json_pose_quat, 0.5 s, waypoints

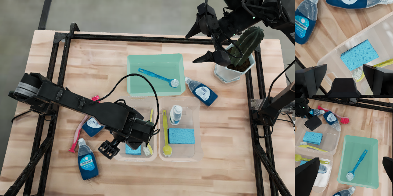R 120 -100 364, -16 66 -73, 97 24 0, 79. L -133 117 125, -20 4 -98, 82 -55 -19, 71. Camera -221 19 939, 30 1 -95, 5 -100 0
{"right": {"position": [0.120, -0.100, 0.364], "rotation": [0.287, -0.574, -0.732, -0.227], "gripper": 0.079}, "left": {"position": [-0.133, 0.117, 0.125], "rotation": [0.066, -0.876, -0.471, 0.077], "gripper": 0.071}}

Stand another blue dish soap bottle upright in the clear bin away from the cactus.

{"right": {"rotation": [0.287, -0.575, -0.732, -0.227]}, "left": {"position": [-0.140, 0.177, 0.129], "rotation": [0.159, -0.574, -0.799, 0.085], "gripper": 0.078}}
